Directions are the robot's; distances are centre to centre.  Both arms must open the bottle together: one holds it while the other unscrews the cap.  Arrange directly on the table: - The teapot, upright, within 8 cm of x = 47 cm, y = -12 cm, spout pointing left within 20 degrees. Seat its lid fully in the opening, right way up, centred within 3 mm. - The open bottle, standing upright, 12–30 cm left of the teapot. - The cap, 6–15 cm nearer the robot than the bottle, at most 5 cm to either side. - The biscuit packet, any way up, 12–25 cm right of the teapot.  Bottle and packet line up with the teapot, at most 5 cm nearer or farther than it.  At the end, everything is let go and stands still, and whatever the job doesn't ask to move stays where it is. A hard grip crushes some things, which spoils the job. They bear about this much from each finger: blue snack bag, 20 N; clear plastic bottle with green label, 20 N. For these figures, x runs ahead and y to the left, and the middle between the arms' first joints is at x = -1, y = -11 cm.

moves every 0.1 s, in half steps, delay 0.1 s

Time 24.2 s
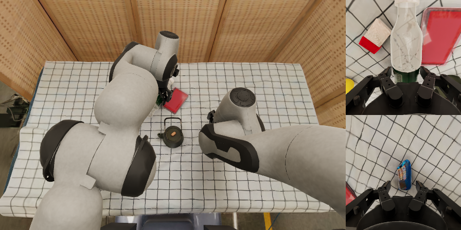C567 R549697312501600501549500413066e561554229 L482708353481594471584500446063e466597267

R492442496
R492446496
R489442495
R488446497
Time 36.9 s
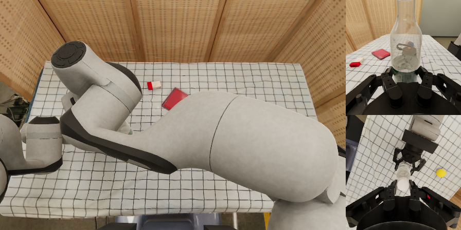C567 R452657311499600500449499586030e547565242 L453693311593534514515500401063e416567247

R506510501
R506510501
R506510501
R506510501
R506510501
R506498501
R506486501
R504472499
R503460500
R503456483
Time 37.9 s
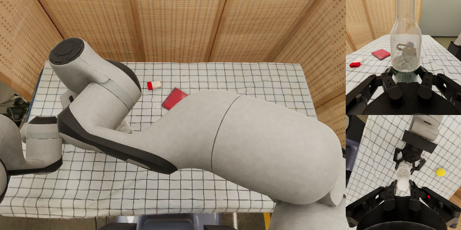C567 R452652311500600501449500586030e547563240 L453693310593534514514500401063e416567246

R501458464498496501490
R501470443500488500490 L500502503500500500522
R505482435500482500490 L498502501500500500522
R507504431500482500490 L496502501498500501519
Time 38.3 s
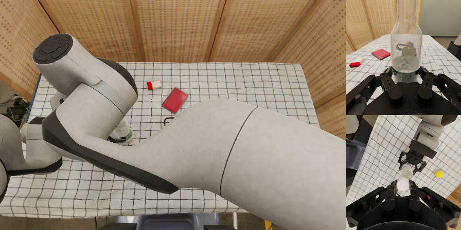C567 R452646302500600501443500582030e548559234 L453693310593534514514500401075e416567246

R505514435498482501490 L496502501498500501510
R504528440498482501490 L470500497
R502536444498482501490 L446498494
R503550456500482500490 L430492492
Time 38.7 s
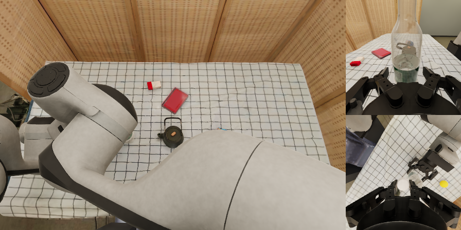C567 R452651290500600500432500574030e549555227 L448693310593535514515500401085e415567246

R503556463500482500490 L433488492
R501560474501482502490 L443486492
R502562482501482502490 L441484493
R501566487500486500490 L443480492
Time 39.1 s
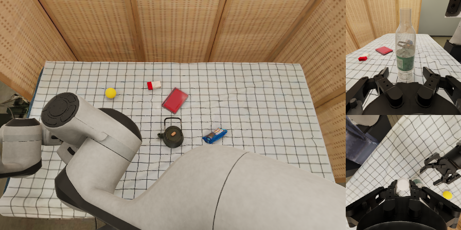C567 R453665283500600500422500563030e548556229 L433689308593535514515500401085e410567244

R499566491500490500490 L445478493
R499566496 L456478494
R499566496 L464480494
R500568497 L472484495
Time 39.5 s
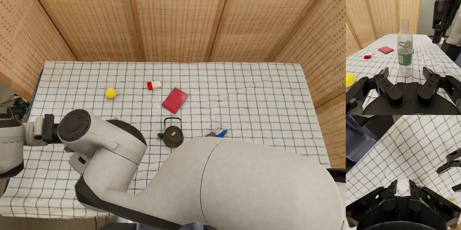C567 R453679281500600500420500560030e547560236 L424685306593535514514500401085e408567242

R497568500 L476486498
R500568503 L482488498
R498566501 L484488499
R500566500 L492494499
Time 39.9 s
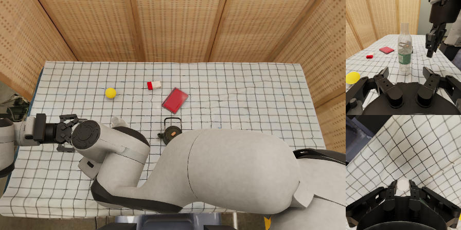C567 R453693281500600500420500560030e544566243 L421683306593535514514500401085e407566241

R498564501
R500538503
R498530504
R500528503
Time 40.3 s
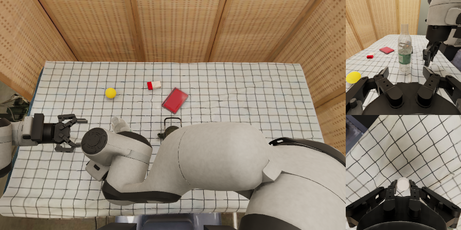C567 R453701281500600500420500560030e542570247 L420683306593535513514500401085e407566240

R498536501
R498534501
R499520506
R500516503
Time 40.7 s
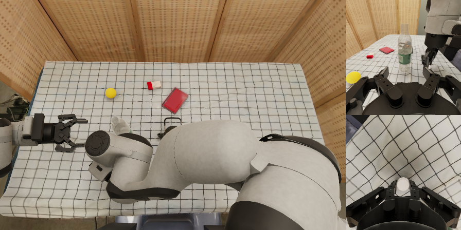C567 R453708281500600500420500560030e540573250 L421683306593535513514500401085e407566240

R498512501
R500510503
R500512503
R498512501
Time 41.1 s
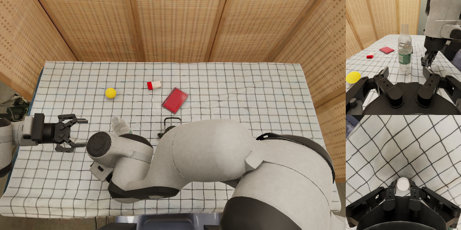C567 R453710281500600500420500560030e539574251 L421683306593535513514500401085e407566240

R498514501
R500510503
R500506503
hold
